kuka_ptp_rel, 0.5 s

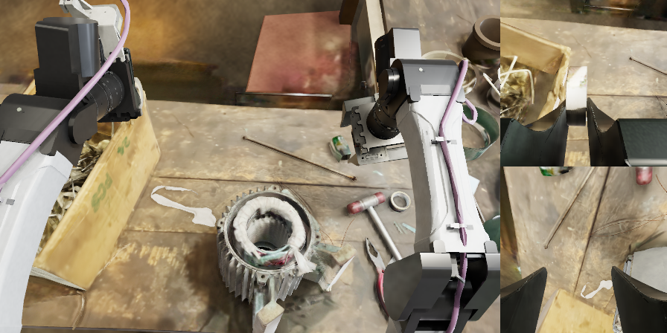R joints 2 117 124 -81 5 81, 437 -193 211, 28 -7 -96, -95 -19 -26, 66. L joints -5 93 100 -44 -1 -9, 442 192 304, 80 -5 -60, 2 -99 11, 16. Camera 30 -11 839, 48 0 -88, 4 -100 2

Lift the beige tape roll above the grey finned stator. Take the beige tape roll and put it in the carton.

R: PTP_REL {A1 -4.67, A2 4.13, A3 -3.42, A4 0.82, A5 7.14, A6 3.86}
R: GRIP(65.3)
L: PTP_REL {A1 5.70, A2 8.86, A3 11.70, A4 -8.74, A5 -3.46, A6 12.38}
L: GRIP(0.0)
